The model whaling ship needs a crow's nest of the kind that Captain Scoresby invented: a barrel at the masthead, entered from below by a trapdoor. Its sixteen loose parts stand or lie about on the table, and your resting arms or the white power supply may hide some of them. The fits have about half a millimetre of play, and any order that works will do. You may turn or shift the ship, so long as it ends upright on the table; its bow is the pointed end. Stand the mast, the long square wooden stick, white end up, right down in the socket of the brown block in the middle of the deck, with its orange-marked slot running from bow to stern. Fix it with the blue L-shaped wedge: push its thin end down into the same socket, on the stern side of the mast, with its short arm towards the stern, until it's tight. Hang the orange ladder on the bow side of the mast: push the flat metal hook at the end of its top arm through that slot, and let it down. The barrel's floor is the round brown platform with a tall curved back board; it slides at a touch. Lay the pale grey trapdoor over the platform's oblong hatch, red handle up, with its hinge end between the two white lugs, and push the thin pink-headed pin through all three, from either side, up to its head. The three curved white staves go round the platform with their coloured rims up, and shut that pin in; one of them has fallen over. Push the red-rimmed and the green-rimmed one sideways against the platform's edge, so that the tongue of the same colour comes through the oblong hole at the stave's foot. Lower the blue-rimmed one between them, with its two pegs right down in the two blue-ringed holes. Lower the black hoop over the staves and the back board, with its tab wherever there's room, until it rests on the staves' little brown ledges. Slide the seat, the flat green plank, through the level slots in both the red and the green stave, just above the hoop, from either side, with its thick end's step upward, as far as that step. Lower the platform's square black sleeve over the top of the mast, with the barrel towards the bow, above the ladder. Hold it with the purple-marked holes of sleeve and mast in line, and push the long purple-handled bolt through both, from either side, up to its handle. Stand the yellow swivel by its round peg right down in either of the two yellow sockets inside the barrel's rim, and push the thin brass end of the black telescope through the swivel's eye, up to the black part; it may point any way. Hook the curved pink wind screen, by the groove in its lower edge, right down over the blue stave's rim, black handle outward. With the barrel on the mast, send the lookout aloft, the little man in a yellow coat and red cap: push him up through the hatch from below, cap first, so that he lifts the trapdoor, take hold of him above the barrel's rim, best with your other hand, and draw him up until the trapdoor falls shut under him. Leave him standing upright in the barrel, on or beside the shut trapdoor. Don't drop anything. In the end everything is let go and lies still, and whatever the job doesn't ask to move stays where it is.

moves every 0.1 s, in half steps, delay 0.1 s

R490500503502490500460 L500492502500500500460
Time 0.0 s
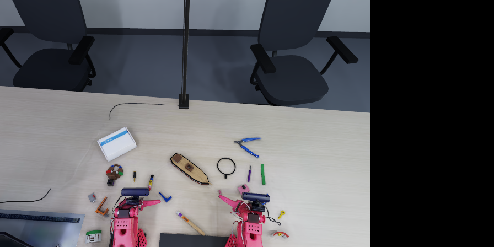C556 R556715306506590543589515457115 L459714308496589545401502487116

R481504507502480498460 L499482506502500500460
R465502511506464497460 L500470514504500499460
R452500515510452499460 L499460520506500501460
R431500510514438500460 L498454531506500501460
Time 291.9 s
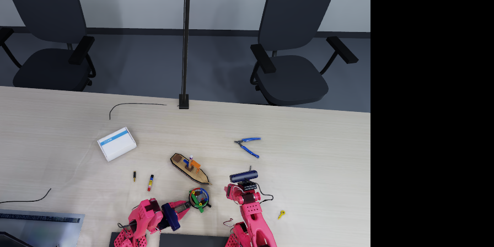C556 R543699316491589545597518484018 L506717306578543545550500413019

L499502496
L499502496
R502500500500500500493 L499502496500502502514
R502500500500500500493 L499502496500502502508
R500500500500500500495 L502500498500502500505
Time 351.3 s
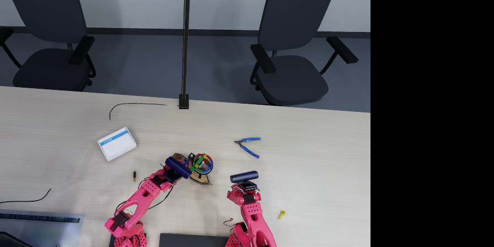C556 R544700314492589545555466576015 L500686334549558565575510435015

L469500484500494500500
L466518489502492500500
L471544508500488500500
L480558527500486500500
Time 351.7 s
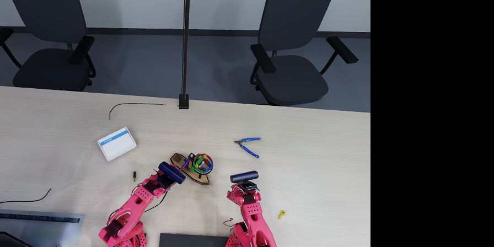C556 R544700314492589545555466576015 L495690334546556569579511439015

L487546518496490503500
L489542518498492500500
L486554530502488498500
L485552522496490501500
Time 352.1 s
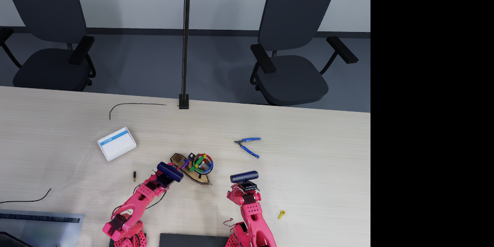C556 R544700314492589545555466576015 L493699338541556572582510444015

L485548518500490500500
L481560521502490500500
L483544509496492501500
L486532504500494500500
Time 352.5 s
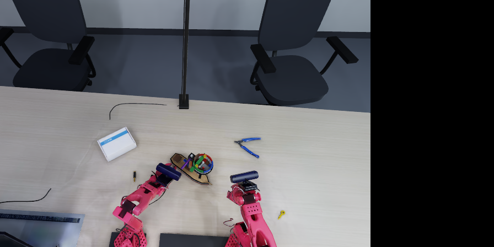C556 R544700314492589545555466576015 L490709342537555575586510450015

L483540509502492500500
L490546512496494501500
L503530520499496496500
L513516518501500496500
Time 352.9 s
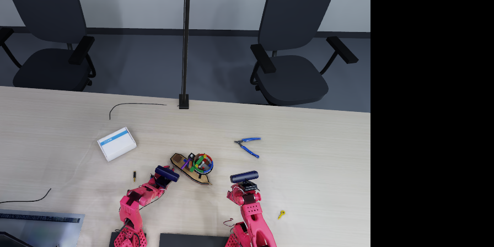C556 R544700314492589545555466576015 L489716344535556575587510452015

L516510512
L514504510
L508502511
L510498513
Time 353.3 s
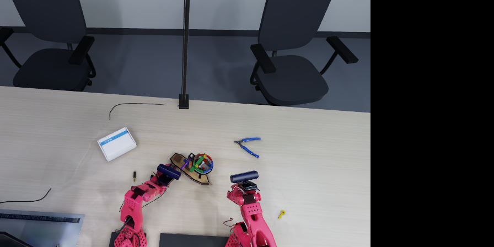C556 R544700314492589545555466576015 L490718346535556575587510452015

L511494517504500497500
L513492518
L515490522
L518490524504502497500
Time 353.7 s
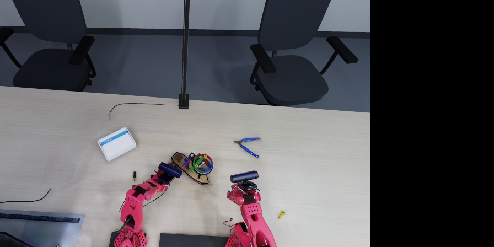C556 R544700314492589545555466576015 L491719349534558574587510452015

L520490525504504499500
L522490525506504497500
L524490525506504497500
L526490522506504497500
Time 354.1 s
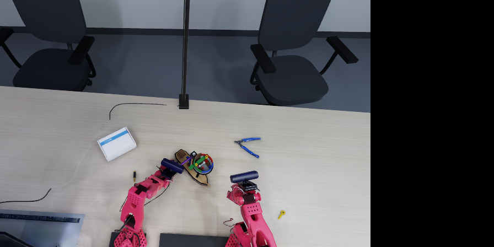C556 R544700314492589545555466576015 L493719353535558574587510452015

L527490520504504497500
L529488520504506497500
L533490517506506497500
L520488511506504497500
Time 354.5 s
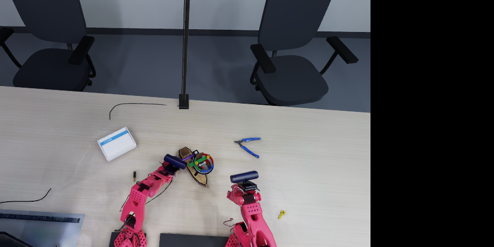C556 R544700314492589545555466576015 L496719357535558574587510451015

L509484507506502497500
L500484500504500497500
L497482496503498495500
L493482497503498495500
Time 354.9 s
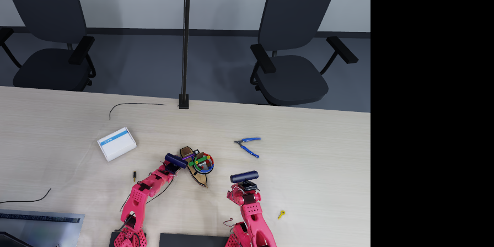C556 R544700314492589545555466576015 L496719356535558573586510451015

L494482501505498495500
L494484501505496495500
L494488499
L496490501
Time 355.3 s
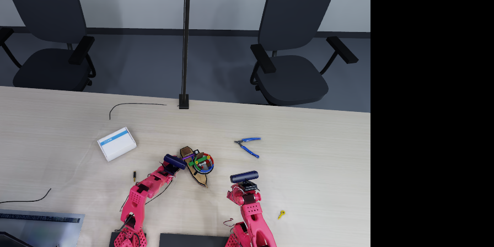C556 R544700314492589545555466576015 L495716355536555575587510451015

L496494503
L496496503
L498496502
L498496502
L496496503
L496498503
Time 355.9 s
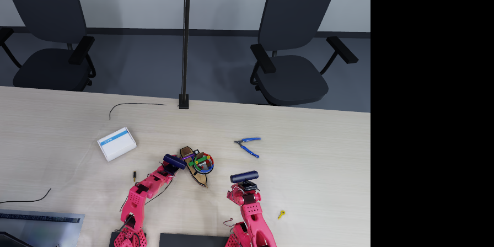C556 R544700314492589545555466576015 L495715355536555576587510451015

hold
hold
hold
R509504503498510502500 L496494499494498503500
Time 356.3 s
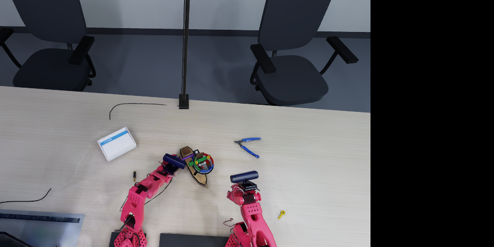C556 R545700314492589545556466576015 L495715356536554576587510452015

R517508506496520503500 L489486496492498503500
R532508509499534506500 L476470491490494503500
R546510513501546508500 L465464485485492506500
R564512511503560510500 L449452469479488509500
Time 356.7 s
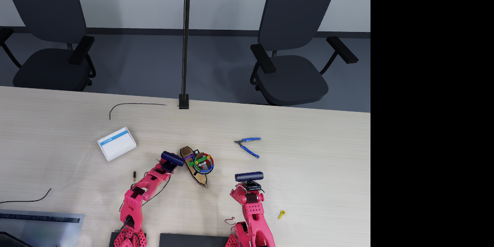C556 R551701317499588548572467561015 L491708355532559574589510455015

R576514507506572511500 L438452453473486510500
R585514498508578513500 L432460435473484510500
R589514489508580511500 L430472422469482511500
R588514477510580511500 L432488411467482509500
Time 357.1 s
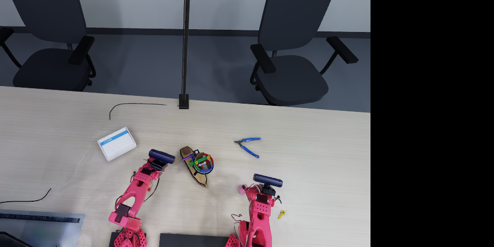C556 R569703317520586548596473510015 L476698342518575564593509463015

R584516467512580510500 L437496404469482509500
R578516456513578508500 L451506414473484506500
R573514449511574506500 L463510429479488505500
R557512451511562504500 L476510449484492502500
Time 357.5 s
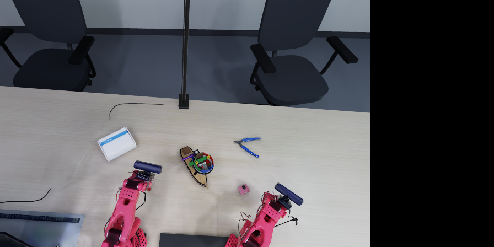C556 R587706308540583538586480453015 L465698324507586550596508473015

R544510457509552505500 L485508468490494501500
R530508467507536503500 L491506483492496501500
R517506477504524501500 L499504492
R506502489504512501500 L499502496
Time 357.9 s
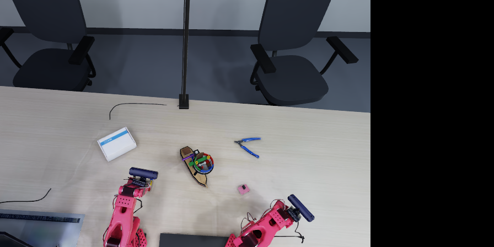C556 R594708301548583529569485430015 L463699320506588547596507475015

R502500498
hold
hold
hold
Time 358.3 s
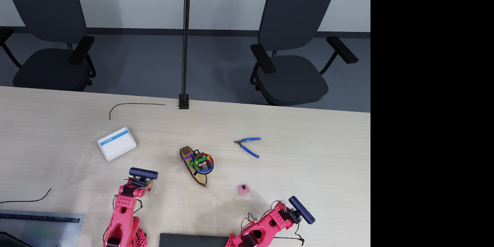C556 R594708300548583529569485429015 L463699320505588547596507475015

hold
R502504500495500507500
R502506500490498516500
R502510498482500529500
